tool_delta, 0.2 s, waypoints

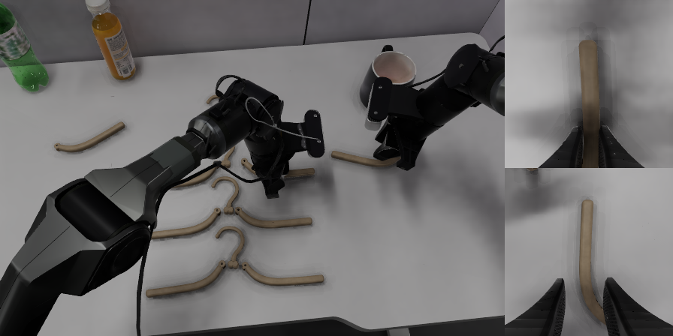R 224 644 402, -32 95 8, 23 -1 97, 26. L 43 691 376, 19 98 7, 4 7 -100, 11. Camera 714, 0 87 49, 100 0 0

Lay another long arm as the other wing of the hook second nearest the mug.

R503499501501501500500 L486499503501498499489
